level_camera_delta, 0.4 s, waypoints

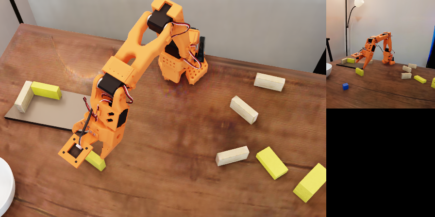R -124 645 322, -22 94 -27, 79 1 -62, 66. Camera 700, 0 84 54, 100 0 0

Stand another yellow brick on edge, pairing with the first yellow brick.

R500501490525501481501
